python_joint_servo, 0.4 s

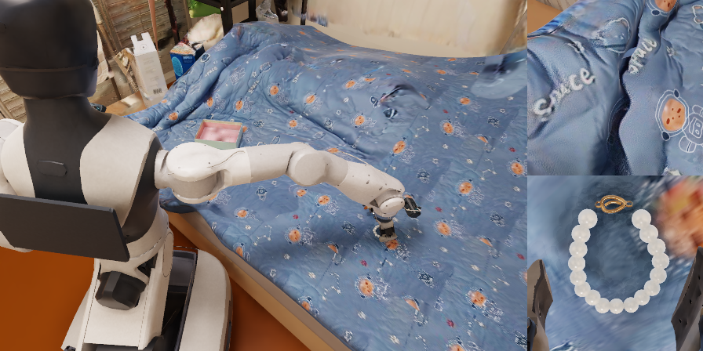R joints -3 -22 -118 -31 121 -8 45, 163 -842 28, 10 -25 -96, -96 -26 -3, 76. L joints 113 -81 -89 -123 80 -2 -26, 451 242 189, 95 -13 -27, -13 -99 0, 126. Camera -482 -467 1012, 66 7 -75, 11 -99 0
right.servo_j([-0.047, -0.377, -2.056, -0.532, 2.109, -0.148, 0.780])
right.gripper.move(0.076)
left.servo_j([1.977, -1.410, -1.554, -2.148, 1.391, -0.042, -0.461])
left.gripper.move(0.126)

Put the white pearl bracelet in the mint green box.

right.servo_j([-0.104, -0.372, -2.009, -0.508, 2.124, -0.142, 0.782])
